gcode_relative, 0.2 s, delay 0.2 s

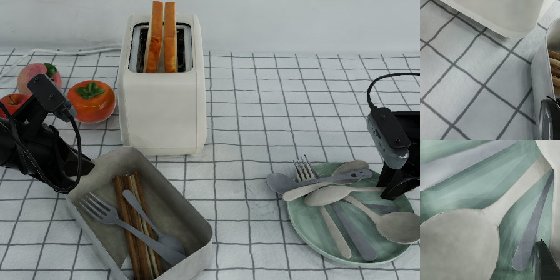R 430 -243 37, -2 29 -96, 100 10 1, 11. L 452 199 56, 41 -53 -74, -79 -62 1, 2. Camera 12 30 520, 73 -2 -68, -1 -100 2

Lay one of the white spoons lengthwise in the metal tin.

T1 G91 G1 X-1.4 Y0.3 Z18.1 A0.3 B-2.6 C0.2 S0.0
T2 G91 G1 X0.0 Y0.0 Z0.0 A0.0 B0.0 C0.0 S0.0
